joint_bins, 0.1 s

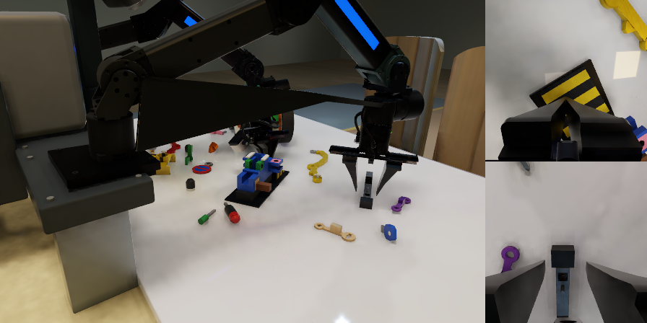R joints -12 156 119 -51 0 -45, 477 -359 47, -1 1 -100, -54 84 2, 40. L joints -33 163 129 -42 12 145, 439 -88 28, 3 -28 -96, 0 -96 28, 0. Camera -146 -737 383, 56 74 -37, 79 -61 0

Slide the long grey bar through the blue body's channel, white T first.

128 131 129 129 128 128 124 128 127 127 129 128 127 0
